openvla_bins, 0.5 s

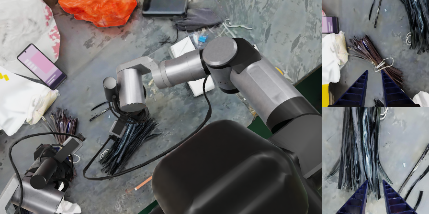R -105 35 1151, -11 38 92, -89 -44 8, 32. L -301 139 1029, -1 -24 97, 70 69 18, 29. Camera 1173, 0 -17 -99

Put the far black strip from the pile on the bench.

134 109 132 127 128 127 52 128 128 128 128 128 128 73
